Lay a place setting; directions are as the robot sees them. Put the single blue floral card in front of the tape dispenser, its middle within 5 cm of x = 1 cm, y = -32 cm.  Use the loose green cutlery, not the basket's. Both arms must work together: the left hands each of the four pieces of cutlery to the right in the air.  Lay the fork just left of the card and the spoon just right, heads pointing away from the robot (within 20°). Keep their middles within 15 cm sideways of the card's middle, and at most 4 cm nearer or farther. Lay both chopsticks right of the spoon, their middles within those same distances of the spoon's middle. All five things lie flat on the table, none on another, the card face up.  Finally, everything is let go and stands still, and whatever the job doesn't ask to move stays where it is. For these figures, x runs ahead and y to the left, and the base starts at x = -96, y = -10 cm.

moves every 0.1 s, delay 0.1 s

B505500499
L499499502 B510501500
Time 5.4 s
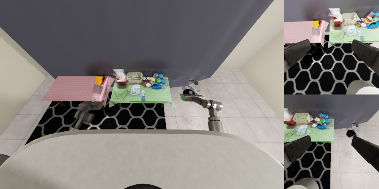C555 R611703391501570572600500499094e614658256 L394712377497569573600505499094e390660241 E500556

R500502499 L498499502 B514502500
L499499502 B518502500
L499499502 B518502500
L499499501 B519502500
B519503500
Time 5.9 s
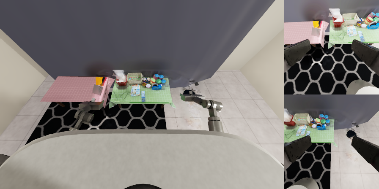C556 R610701387501570572600500499094e613655252 L393710373497569573600505499094e389657236 E500556

B519503500
B519503500
B518503500
B518503500
B518503500
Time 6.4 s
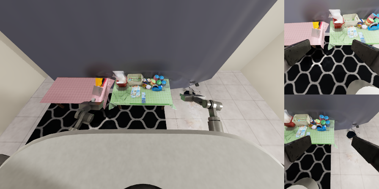C555 R611701387501570572600500498094e614656252 L394710374497569573600505499094e390658238 E500556

B518503500
B519502500
B519502500
B519502500
B519503500
